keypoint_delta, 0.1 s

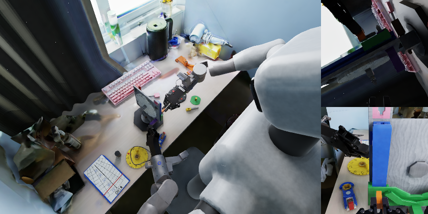R 24 688 406, -68 25 -69, -71 0 70, 7. L -46 672 299, -25 9 96, -40 90 -19, 11. Camera 798, 0 85 52, 100 0 0

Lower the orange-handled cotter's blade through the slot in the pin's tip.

R500504500494500505505499495 L500500500500500500500500500
